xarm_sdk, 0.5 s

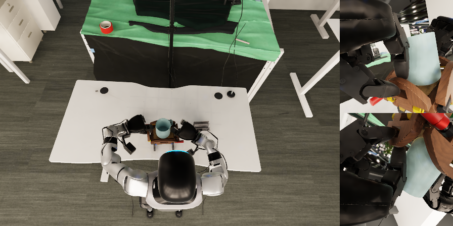R 315 -28 174, 67 38 -64, -5 88 47, 13, tips 4 73 129, 3 94 124, -44 44 62. L 303 124 174, 30 -44 -85, -7 88 -47, 12, tips 18 -72 128, 17 -87 130, -33 -36 59. Camera -133 37 1129, 50 -3 -87, -1 -100 2
right.set_servo_cartesian([314.9, -28.2, 173.9, 143.5, 37.8, 158.9])
right.set_gripper_position(111)
right.move_thumb(4.3, 72.9, 128.9)
right.move_index(2.8, 94.1, 124.1)
right.move_middle(-43.6, 44.5, 62.1)
left.set_servo_cartesian([303.1, 124.2, 174.4, -150.9, 13.2, -168.1])
left.set_gripper_position(106)
left.move_thumb(17.8, -71.7, 127.5)
left.move_index(17.2, -87.4, 129.9)
left.move_middle(-32.8, -36.5, 59.0)

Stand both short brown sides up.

right.set_servo_cartesian([315.4, -28.5, 166.3, 143.0, 37.9, 158.5])
right.set_gripper_position(0)
right.move_index(2.7, 94.5, 124.2)
left.set_servo_cartesian([302.9, 124.1, 166.1, -150.8, 12.9, -168.0])
left.set_gripper_position(0)
left.move_index(17.2, -87.7, 130.0)
left.move_middle(-32.8, -36.5, 58.9)
